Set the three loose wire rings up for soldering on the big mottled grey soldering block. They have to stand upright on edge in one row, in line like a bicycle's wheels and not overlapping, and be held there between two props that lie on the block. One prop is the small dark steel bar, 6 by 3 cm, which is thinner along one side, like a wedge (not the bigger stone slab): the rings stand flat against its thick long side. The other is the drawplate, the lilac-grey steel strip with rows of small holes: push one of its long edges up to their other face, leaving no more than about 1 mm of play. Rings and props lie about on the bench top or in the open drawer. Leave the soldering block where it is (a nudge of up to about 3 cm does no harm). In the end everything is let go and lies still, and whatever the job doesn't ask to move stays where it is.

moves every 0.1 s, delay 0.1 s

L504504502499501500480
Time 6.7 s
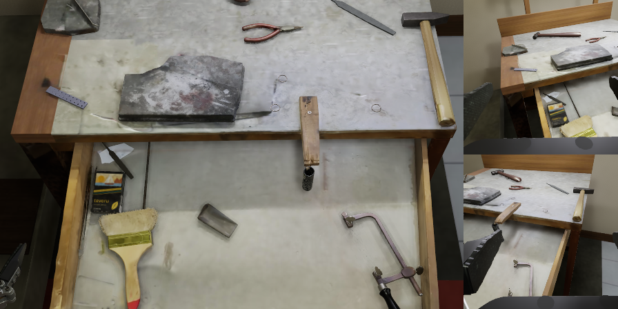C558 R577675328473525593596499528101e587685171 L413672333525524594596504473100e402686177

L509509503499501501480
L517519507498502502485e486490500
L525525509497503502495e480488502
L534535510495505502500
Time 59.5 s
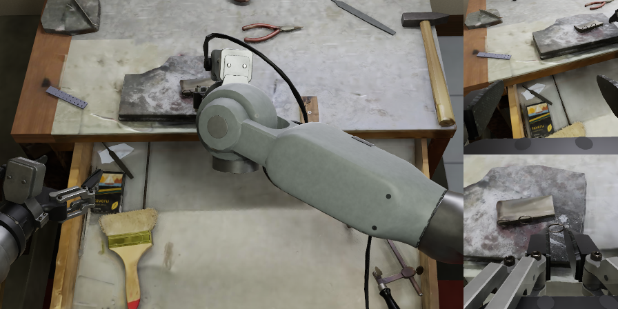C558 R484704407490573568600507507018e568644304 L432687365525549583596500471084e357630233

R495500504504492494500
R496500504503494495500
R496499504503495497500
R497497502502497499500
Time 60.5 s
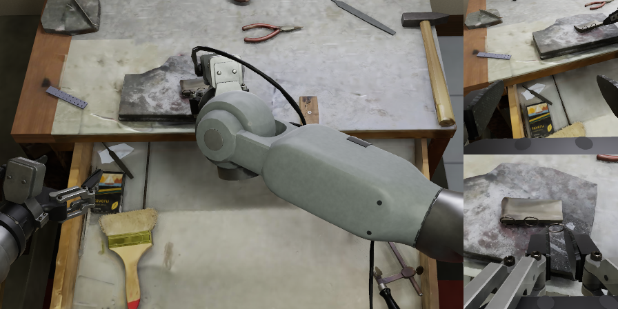C558 R483705409489570570599499516018e567643304 L432687365525549583596500471084e357630233

R499498499
hold
hold
hold
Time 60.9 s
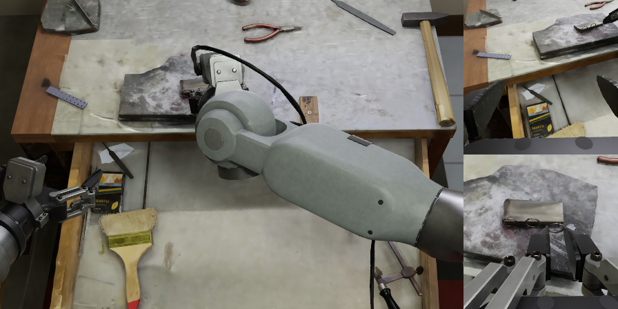C558 R483704409489570570599499516018e567642304 L432687365525549583596500471084e357630233

hold
R500502502
R499504505
R500506506
R499507505
R500506503
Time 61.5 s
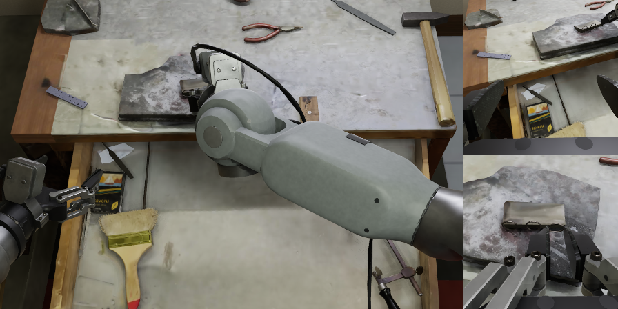C558 R483706410489570570599499517018e566642304 L432687365525549583596500471084e357630233

R500504503
R500504504e496495502
R500504503e496495502
R500500502
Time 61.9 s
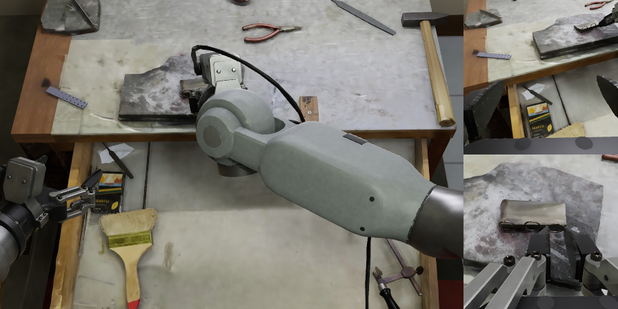C558 R483708411489570570599499517018e565642305 L432687365525549583596500471084e357630233

hold
hold
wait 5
R500500500500500500514
hold
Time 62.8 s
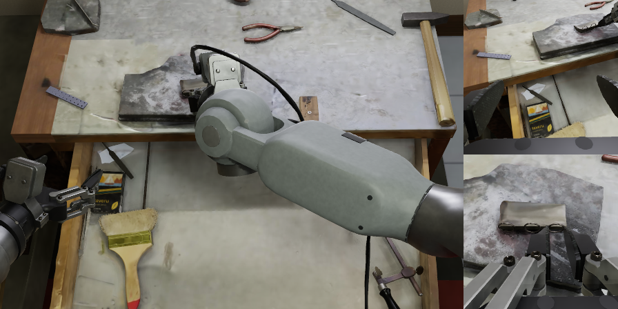C558 R482707412489570570599499517020e565642305 L432687365525549583596500471084e357630233

hold
R500500500500500500493
R500500500500500500493
R500500500500500500493
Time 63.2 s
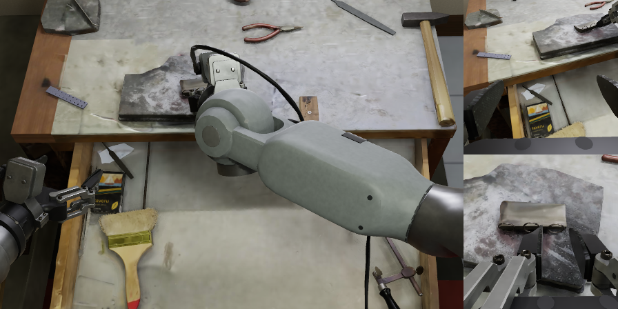C558 R482707412489570570599499517024e565642305 L432687365525549583596500471084e357630233

hold
hold
hold
hold
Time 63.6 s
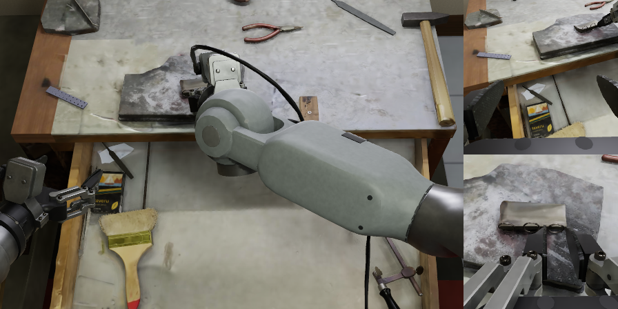C558 R482707412489570570599499517022e565642305 L432687365525549583596500471084e357631233

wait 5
R501498498 L497501505499500501513
R501496496 L494503509498501501513
R502491492 L488504520497502501510
R503488488 L482506529496503502500
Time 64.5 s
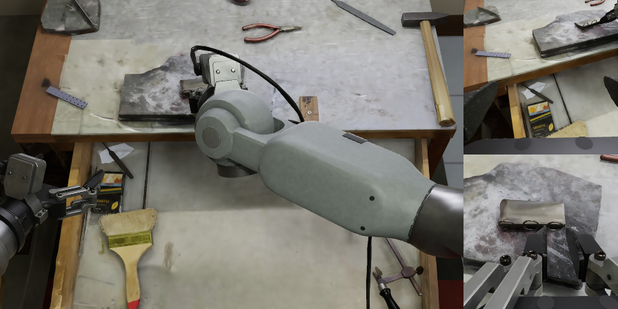C558 R483706410489571570599499516022e567641304 L431689368527553581595500468096e358632236

R511487486502499500500 L476508539495503503500
R519489484 L472510544494504503500
R527492482502499501500 L471510545494504503500
R527492481503498501500 L470510545494503503500
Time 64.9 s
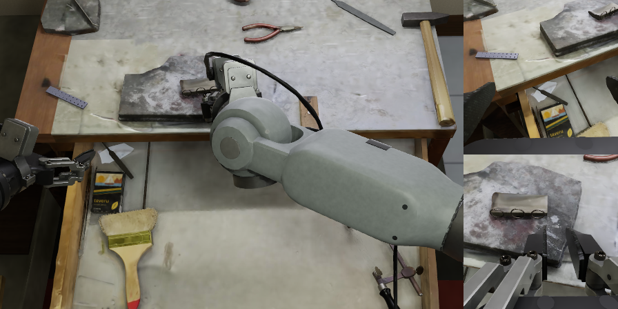C558 R491702404489569572599499517022e577640301 L423694383531561573592501461097e360636247

R529492479503498501500 L474511542495502502500
R529494477503498501500 L476513540495502502500
R532494477503498501500 L479515537494503503500
R533495476503498501500e540507474 L480514537494503503500
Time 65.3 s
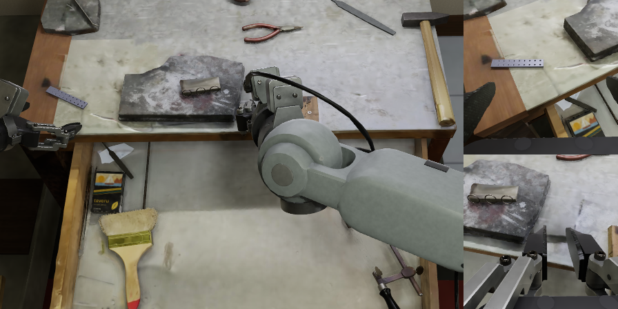C558 R504699397487565575598499518022e593639293 L417700399533568566589501455097e367639261

R534494476503498501500e540509470 L483515533495502502500
R534494474503498501500 L485516531495501502500
R536492475504498501500 L490515524496501502500
R536492475504498501500 L494512520497501502500
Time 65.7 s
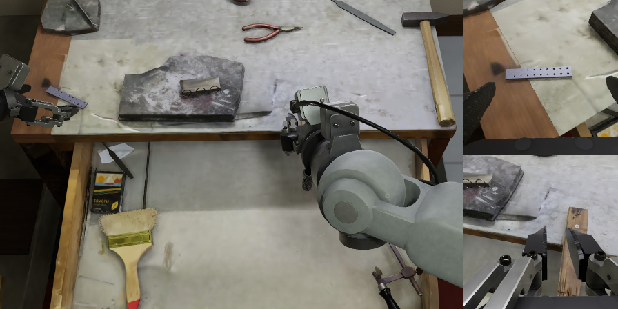C558 R520695388485561578598499519022e609640280 L413706410534573560587500451097e374640274

R539494473503498501500 L495509513
R540494473503498501500e535499453 L497506509e507492510
R542493473504498501500e534499449 L498503504e502490505
R541493472504498501500 L497502501
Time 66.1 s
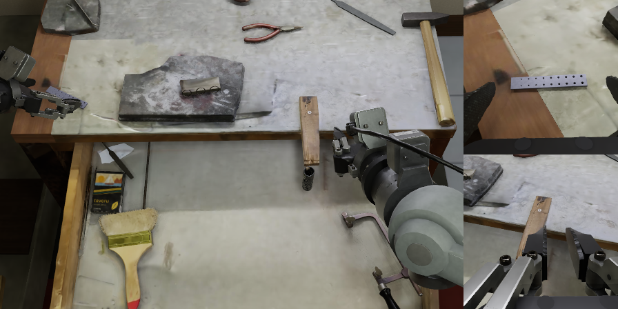C558 R537692378483556581598499522022e623637262 L413709414533574559587500451097e378639280

R543492472504498501500
R544491472504498501500
R540494475
R534496478502499500500
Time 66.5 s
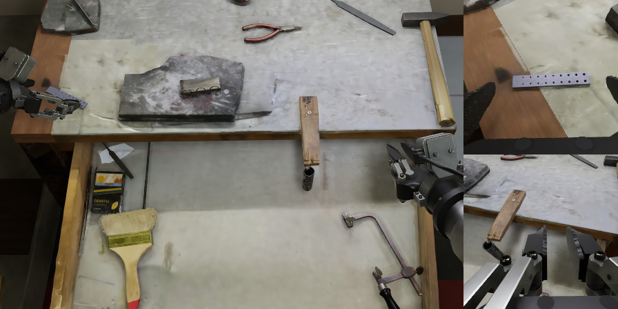C558 R555689368481552583597499523022e632633242 L413709414533574559587500451097e379637280

R522497485 Le500491502
R517500488 Le500489502
R506499493 L498501499
R502500497
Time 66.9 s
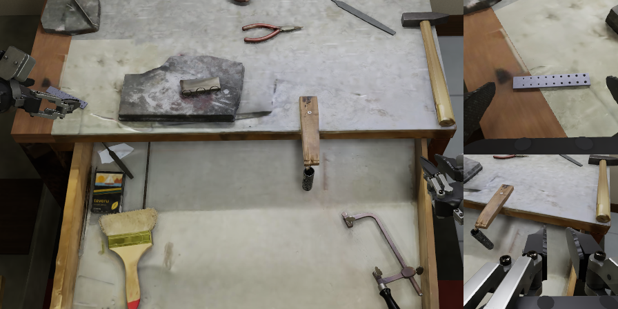C558 R562687363480550584597498524022e635629231 L412709414533574559587501451097e379635281

R498501499
hold
hold
hold
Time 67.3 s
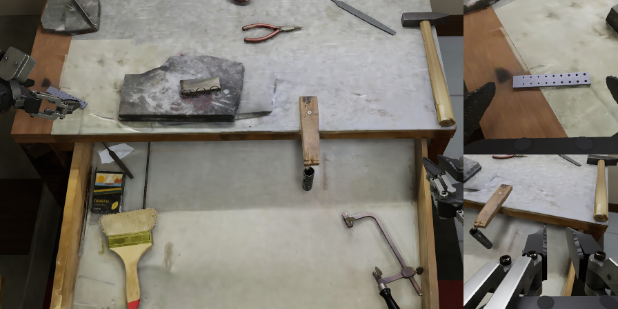C558 R562687363480550584597498524022e635629231 L413709414533574559587500451097e379635281

hold
hold
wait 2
L502502503
L504505506
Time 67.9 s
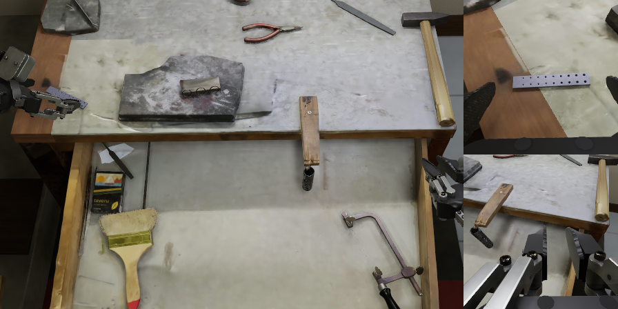C558 R562688363480550584597498524022e635629231 L413709414533574559587501451097e379635281

L505509506
L504511503
L501512501
L502510501
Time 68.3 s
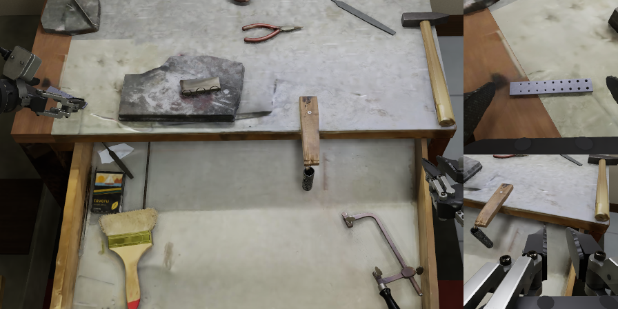C558 R561688363480550584597498524022e635629231 L414711416533574559587501451097e381636283

L502509501e504496505
L502508501e504495505
L499508501
L499504501500500500494
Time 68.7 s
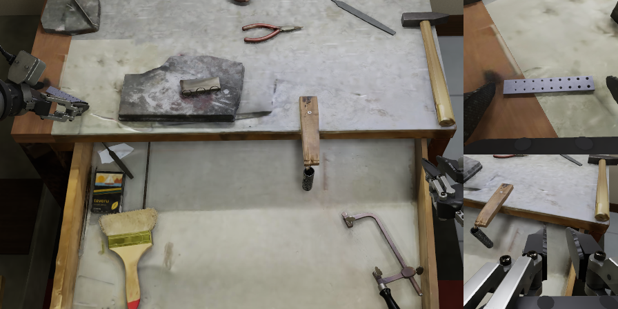C558 R561688363480550584597498524022e635629231 L415714417533574559587501451097e382635284

L500503500500500500494
L500503499499500500488
L501503499499500500488
L501502500500500500488
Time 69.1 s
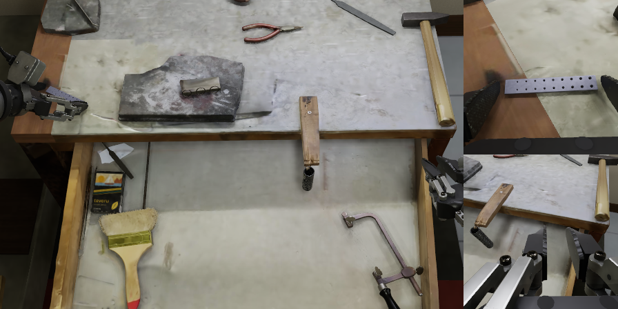C558 R561688363480550584597498524022e635629231 L414714417533574559587500451085e382635284

L500502500500500500488
L501502500500500500494
L501502499499500500494
L501502499499500500494
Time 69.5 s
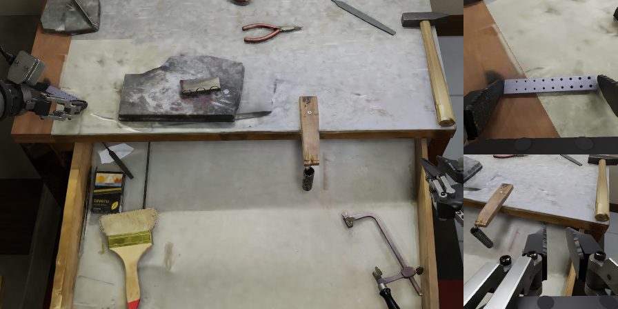C558 R561688363480550584597498524022e635629231 L414714417533574559587500451085e382635284

L500502499500500500504
hold
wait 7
L500497499
L501492499499499500500
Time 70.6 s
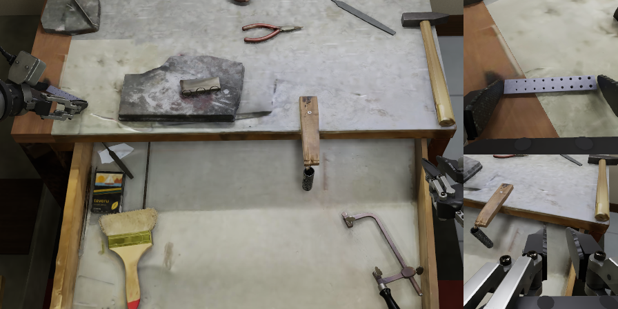C558 R561688363480550584597498524022e635629231 L415714417533573559587500451085e382635284

L504481499499497500500
L508471500501495500500
L520462502503492499500
L530460501503491499500
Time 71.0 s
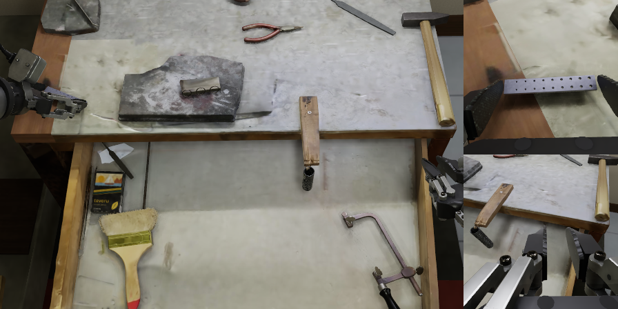C558 R561688363480550584597498524022e635629231 L416709415526575560591501459085e380633282

L540467498502493499500e497488499
L541472497502493499500e501488502
L531481497502494500500
L535485497502494499500
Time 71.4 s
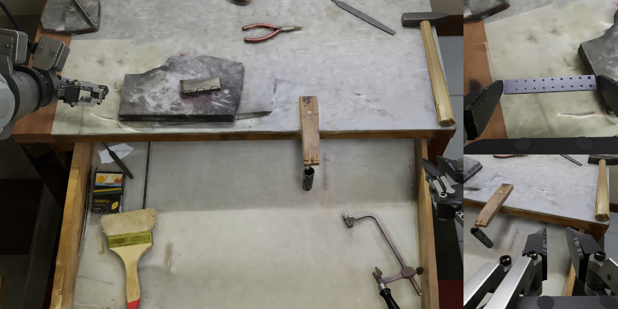C558 R561688363480550584597498524022e635629231 L429702412519575563595501470085e379631282

L537486497502492499500
L542487496502493499500e511493513
L543488496502493499500e514491515
L538490497502492500500
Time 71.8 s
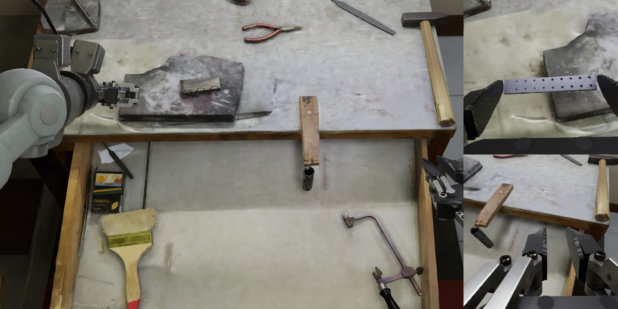C558 R561688363480550584597498524022e635629231 L442700410511575566599501483085e383631285

L541491496501492499500
L527492499501495499500
L527491500502495499500
L527493500502491499500e520498517
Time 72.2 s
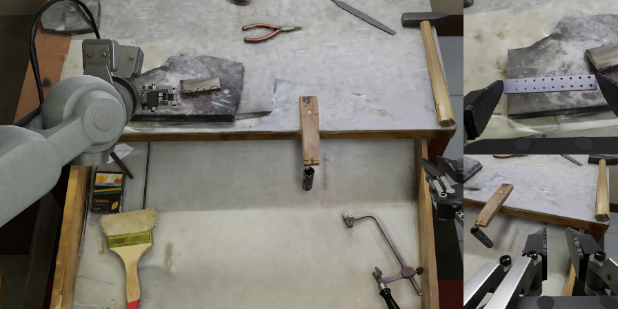C558 R561688363480550584597498524022e635629231 L452700407503574567600502494085e389632291

L541494497501493499500e526499520
L537495499501493500500
L531495502502492499500
L527497502502493499500
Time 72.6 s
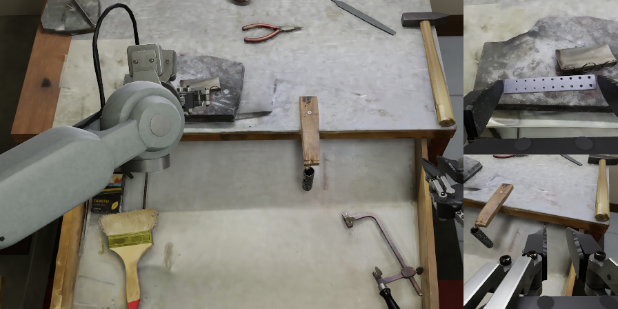C558 R561688363480550584597498524022e635629231 L467701405496574567600501504085e398633297

L516496503501496499500
L512497505501497499500
L508497507501495499500
L512499505501496499500
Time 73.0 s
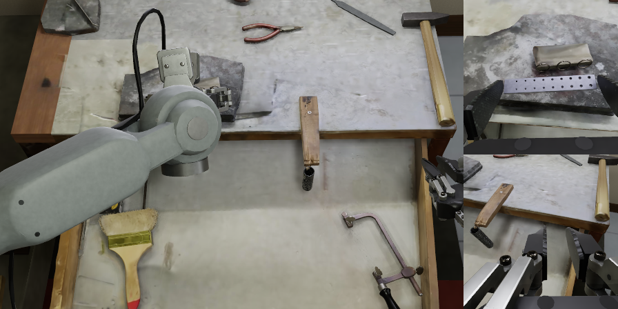C558 R561688363480550584597498524022e635629231 L473703405493574567600501509084e405636301

L510498506501497499500e512507505
L507497506501497499500e510507504
L505496505501497499500
L503496507502497499500
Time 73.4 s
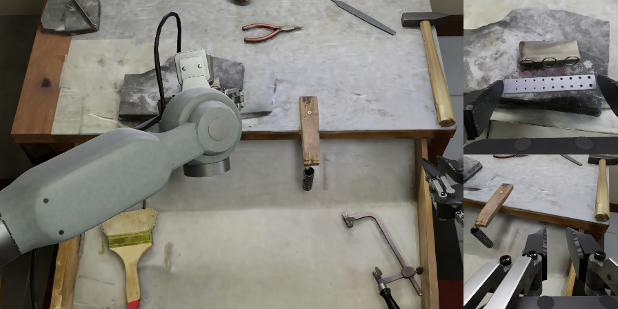C558 R561688363480550584597498524022e635629231 L476704405491575566599501512084e409638302

L502497509
L501499509
L500496507
L499495505
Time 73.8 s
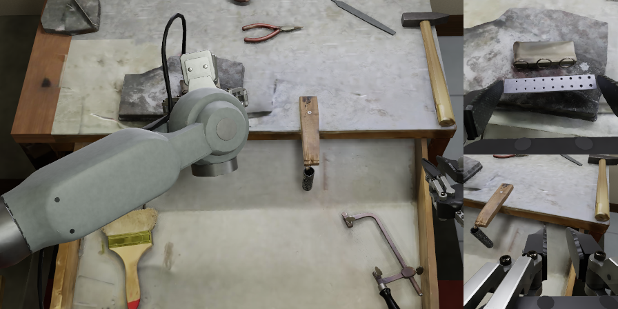C558 R561688363480550584597498524022e635629231 L477706407491574566599501513084e411639303

L500493504
L499493504
L499493504
L500494504
L500496503
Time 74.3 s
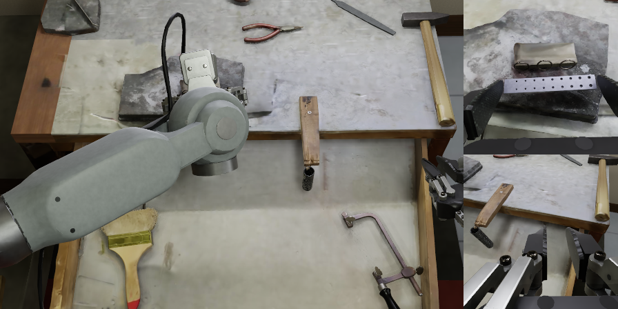C558 R561688363480550584597498524022e635629231 L477705407490574567599500514084e411639303

L500497501
L500498501
hold
hold
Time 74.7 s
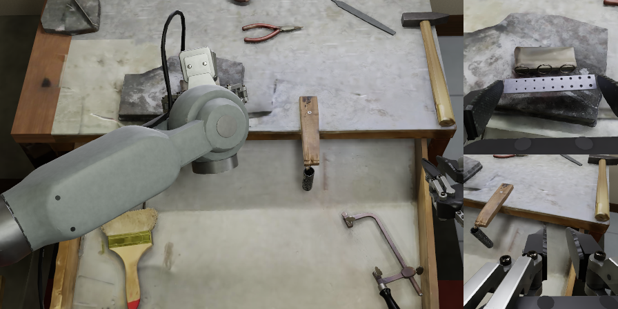C558 R561688363480550584597498524022e635629231 L477704408490573567599500514084e411639303

hold
L499505502500499500508
L498510504
L499512503
L498512501
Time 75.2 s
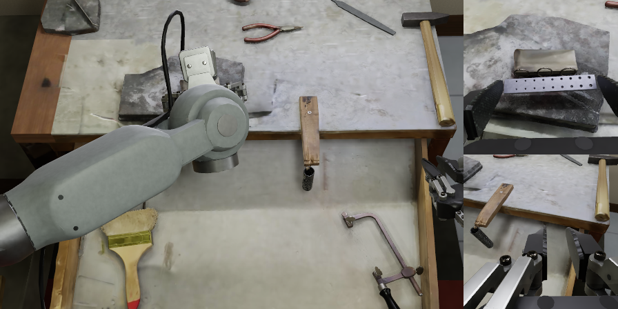C558 R561688363480550584597498524022e635629231 L476706409490573567599500515085e412639303

L499511501
L499510501
L499508501
L499506502
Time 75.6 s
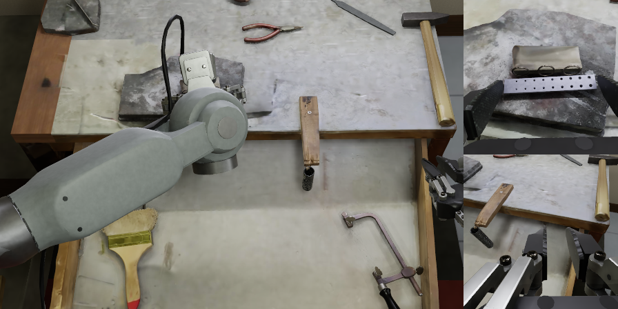C558 R561688363480550584597498524022e635629231 L476708410490573567599500515085e413640303

L499505502
L500505502
L500504502
L500504502
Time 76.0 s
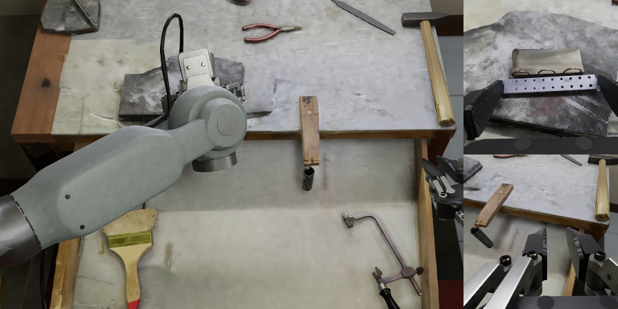C558 R561688363480550584597498524022e635629231 L476709411490573567599500515085e413640303

L499504500
L499503499
L500503499
L500503499
L500503499
L500503499
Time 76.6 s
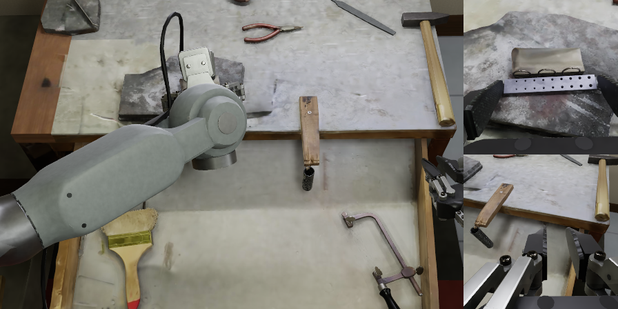C558 R561688363480550584597498524022e635629231 L476709412490573567599500515085e414640304

L500502499
L500502499
L500502499
L500502499
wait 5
L500501499499500500514
L500501499499500500511
L500501500500500500507
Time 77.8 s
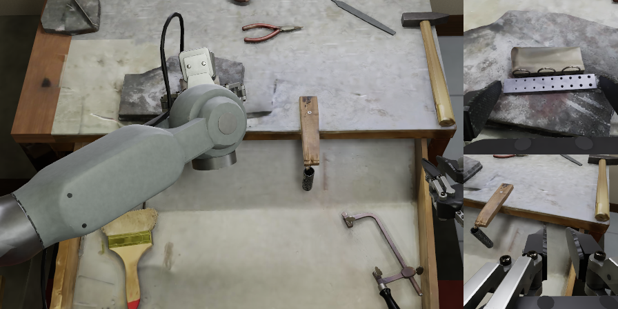C558 R561688363480550584597498524022e635629231 L475710412490574567599500515094e414641304

hold
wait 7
L501496499
L501493498
L500486496
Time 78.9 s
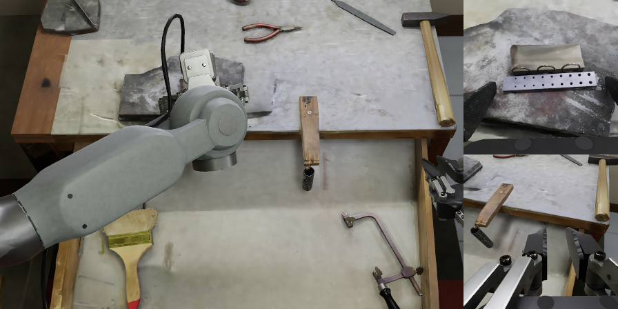C558 R561688363480550584597498524022e635629231 L476710411490574567599500514095e413640303

L499479496
L491475494
L485475490
L476478488
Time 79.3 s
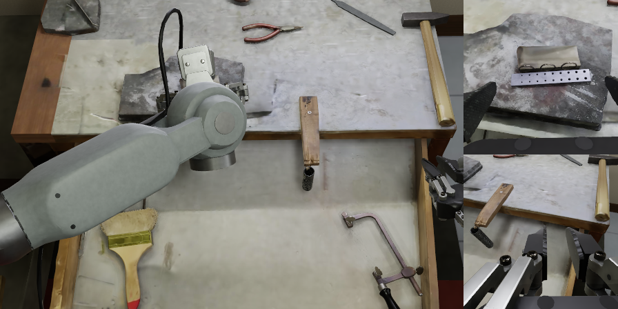C558 R561688363480550584597498524022e635629231 L473703407490574567599501515095e409638302

L477481488
L482485492
L486488494e485500492
L487489494e487500492
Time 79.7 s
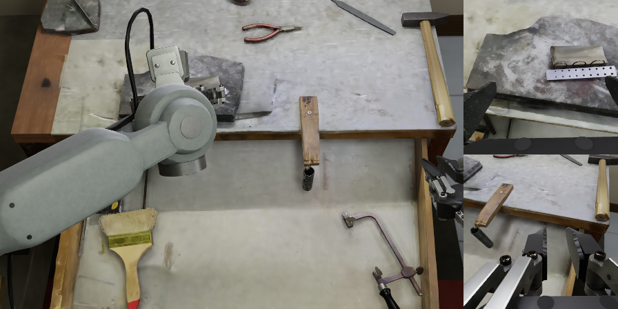C558 R561688363480550584597498524022e635629231 L466698403490574567599501514095e401636298

L486491495
L488492496
L491492497
L493492499
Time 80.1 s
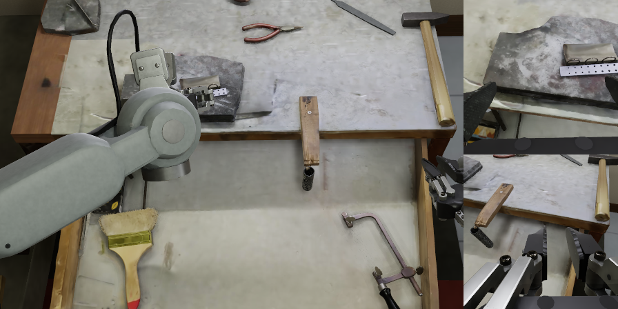C558 R561688363480550584597498524022e635629231 L462697401490574567599501514095e397636296

L494493500
L493493499
L491492498
L492492499
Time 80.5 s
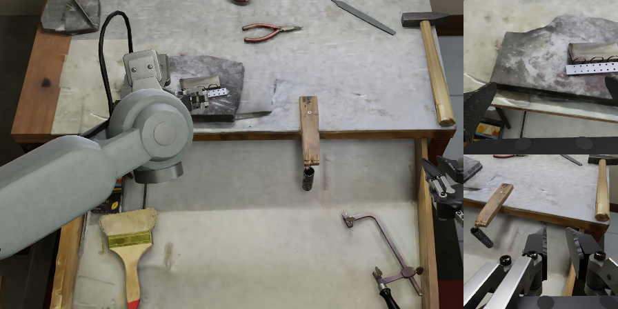C558 R561688363480550584597498524022e635629231 L460696399490574567599501514095e395635295

L495493501
L497494502
L498495502
L498495502
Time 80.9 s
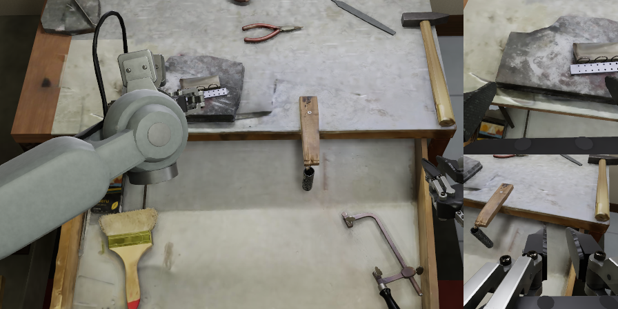C558 R561688363480550584597498524022e635629231 L459696399490574567599500514095e394635294

L498496501
L499498500
hold
hold
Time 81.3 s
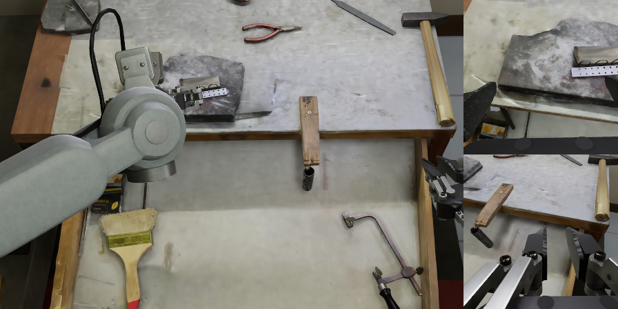C558 R561688363480550584597498524022e635629231 L459695400490573567599500515095e394635294

hold
hold
hold
hold
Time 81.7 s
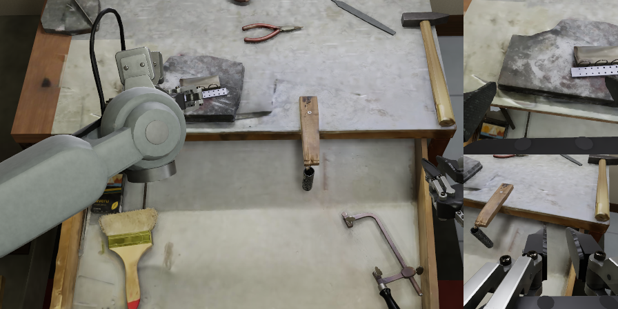C558 R561688363480550584597498524022e635629231 L459695400490573567599500515095e394635294

hold
hold
hold
hold
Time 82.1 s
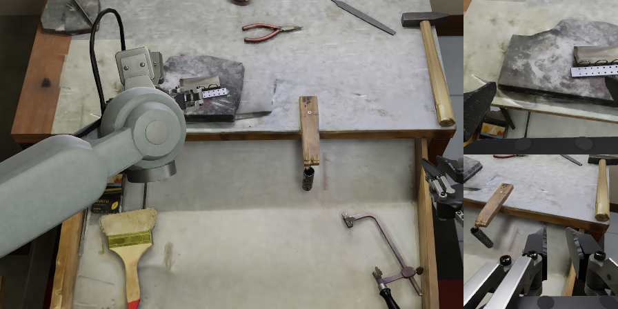C558 R561688363480550584597498524022e635629231 L459695400490573567599500515095e394635294

hold
hold
hold
hold
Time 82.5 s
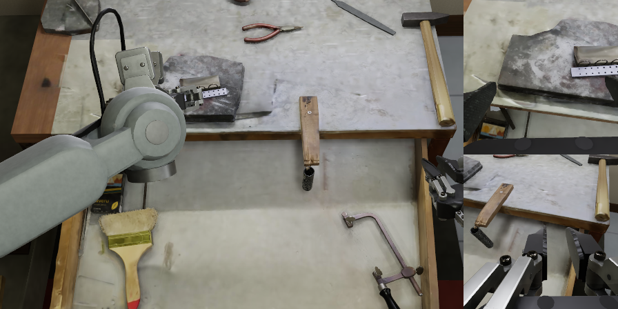C558 R561688363480550584597498524022e635629231 L459695400490573567599500515095e394635294

done
